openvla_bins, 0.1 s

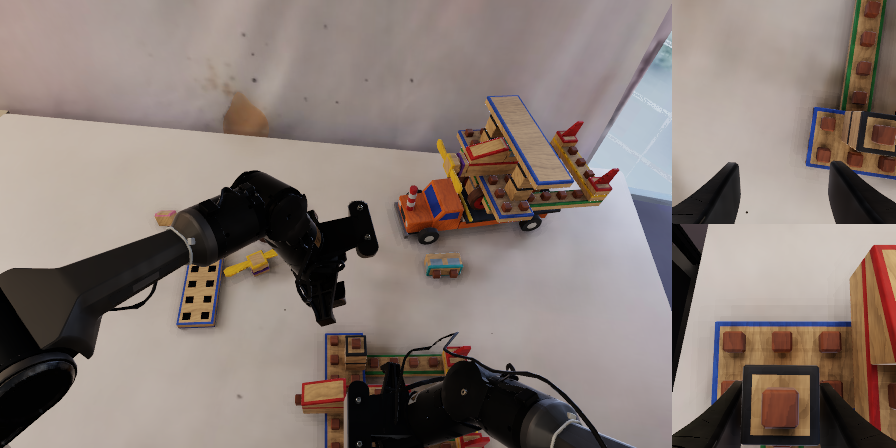R 37 293 604, -49 54 68, 0 -78 62, 36. L -3 88 655, 31 49 82, 16 82 -55, 49. Camera 733, 0 -61 -79

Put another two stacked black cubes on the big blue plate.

131 125 124 128 128 128 180 128 128 128 128 128 128 126
